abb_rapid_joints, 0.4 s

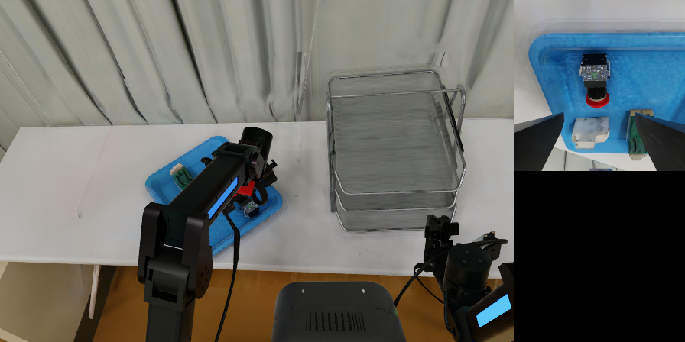R joints 5 111 29 64 1 86, 436 -202 120, 93 9 -36, 35 8 93, 45. L joints -13 135 109 -44 -18 -49, 529 200 100, 34 26 -90, -65 76 -3, 71. Camera -4 1 916, 58 17 -80, 10 -99 -14
T_ROB_R: MoveAbsJ [4.9,110.9,29.0,63.9,1.1,86.4], vmax, fine, tool0;
T_ROB_R: g_MoveTo 44.6;
T_ROB_L: MoveAbsJ [-13.1,134.9,109.0,-44.1,-18.1,-49.3], vmax, fine, tool0;
T_ROB_L: g_MoveTo 70.6;

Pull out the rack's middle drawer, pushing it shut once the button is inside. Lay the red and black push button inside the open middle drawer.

T_ROB_R: MoveAbsJ [5.1,114.2,31.1,64.9,1.4,90.5], vmax, fine, tool0;
T_ROB_R: g_MoveTo 43.6;
T_ROB_L: MoveAbsJ [-12.6,141.2,118.6,-51.2,-17.4,-50.8], vmax, fine, tool0;
T_ROB_L: g_MoveTo 70.5;
